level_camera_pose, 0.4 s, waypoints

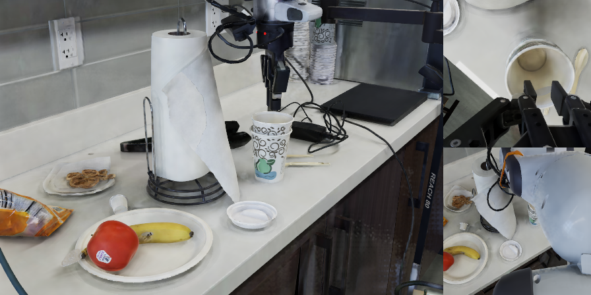R 107 327 1094, 1 100 0, -17 0 99, 28. Camera 499, 0 36 93, 100 0 0
R527582523501600500483500599028

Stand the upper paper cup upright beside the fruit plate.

R526592524501600500483500599027
